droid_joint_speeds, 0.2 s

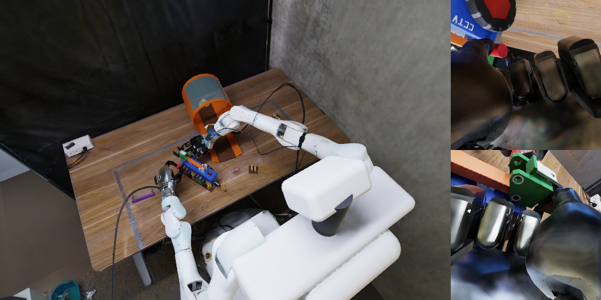R joints 0 -10 -53 -48 87 -58 -10, 611 155 138, 25 97 -1, -1 2 100, 20, tips 36 -142 242, 38 -171 241, 32 -137 143, 51 -142 133, 63 -143 118. L joints 75 31 2 -114 24 7 -6, 543 205 128, 40 -66 -64, 87 49 5, 14, tips -38 153 232, -39 176 232, -17 148 143, 1 156 132, 19 160 122. Camera -127 333 1249, 48 -28 -83, -50 -86 0

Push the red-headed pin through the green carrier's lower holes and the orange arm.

[0.00, 0.00, 0.00, 0.00, 0.00, 0.00, 0.00, 1.00, 0.000, 0.000, 0.000, 0.000, 0.000, 0.000, 0.000, 0.000, 0.000, 0.000, 0.000, 0.000, 0.000, 0.000, 0.000, -0.03, -0.02, 0.04, -0.01, 0.02, 0.03, 0.00, 1.00, 0.000, 0.000, 0.000, 0.000, 0.000, 0.000, 0.000, 0.000, 0.000, 0.000, 0.000, 0.000, 0.000, 0.000, 0.000]
